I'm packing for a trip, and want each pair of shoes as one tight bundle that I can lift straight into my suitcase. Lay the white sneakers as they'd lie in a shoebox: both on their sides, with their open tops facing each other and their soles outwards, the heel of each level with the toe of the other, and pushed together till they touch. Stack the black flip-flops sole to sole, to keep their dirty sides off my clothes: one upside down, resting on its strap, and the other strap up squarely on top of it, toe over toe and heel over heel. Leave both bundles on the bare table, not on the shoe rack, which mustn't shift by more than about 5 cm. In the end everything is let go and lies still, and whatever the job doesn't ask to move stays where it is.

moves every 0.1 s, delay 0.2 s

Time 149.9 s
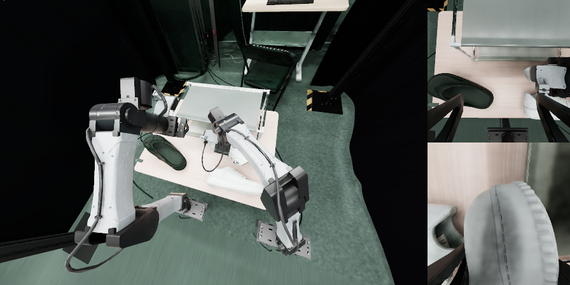C562 R491650318485598515526489596066 L448602322513587547597499475098

R509504499500500495490
R505502499
R503502498
R501501498
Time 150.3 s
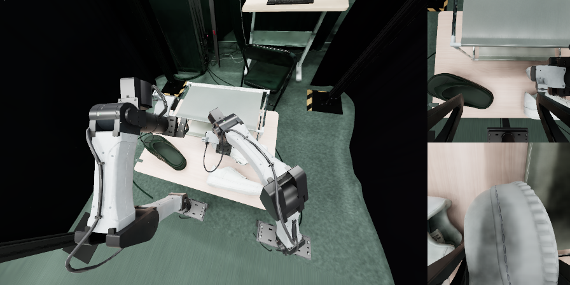C562 R493651318491598515525487596066 L448602322513587547597499475098

hold
hold
hold
hold
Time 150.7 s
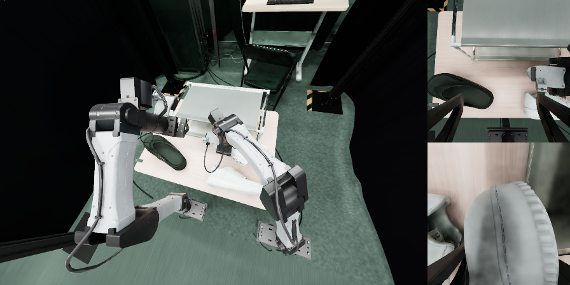C562 R494651318492599515525488596066 L448602322513587547597499475098

R499504499
R499508497
R499516495502501501490
R497518496504502502490
R494517497506502503490
R492507501509503504490
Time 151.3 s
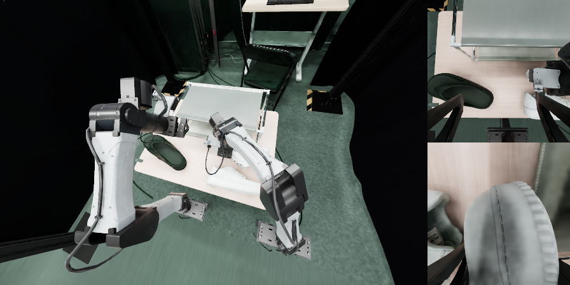C562 R496662313496600509524493597066 L448602322513587547597499475098

R491494507511503505490
R491490505510503505490
R490493501508502505490
R491493500507502504490
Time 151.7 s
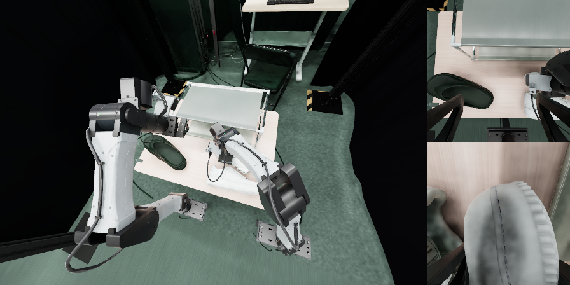C562 R495666312496599512525490596066 L448602322513587547597499475098

R490492497505502505490
R490492496504502505490
R490492493503501505490
R490492493502500505490
